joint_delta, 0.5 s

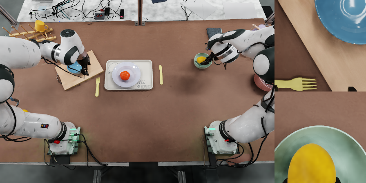R joints 24 16 -20 -138 56 158 -91, 524 -493 62, 21 23 -95, 71 -70 -1, 54. L joints -7 0 -12 -145 2 143 -110, 426 385 122, -3 3 -100, 100 -1 -3, 84. Camera -97 20 1040, 36 1 -93, 0 -100 -1

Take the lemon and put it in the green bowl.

R486524510517520504476515 L536388556369457538577499
